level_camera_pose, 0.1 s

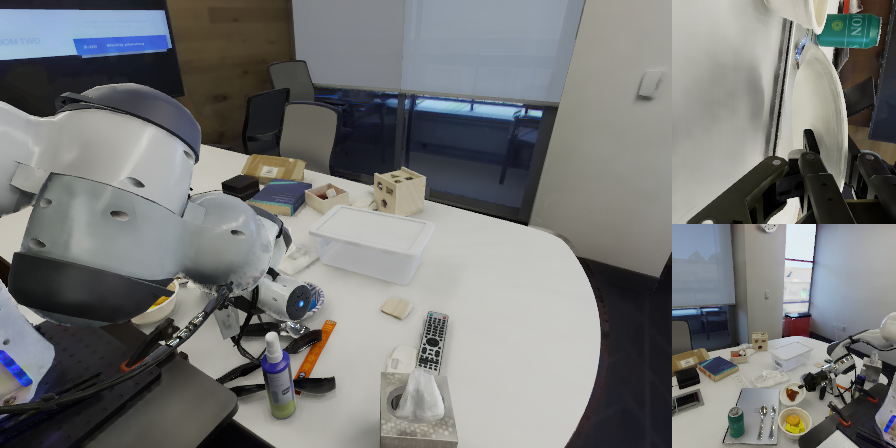R -312 572 782, -68 31 67, -22 -95 21, 21. Camera 659, -1 48 88, 100 3 0
R422643445432531567478405521021

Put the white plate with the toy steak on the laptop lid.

R421642445432531566478405522021
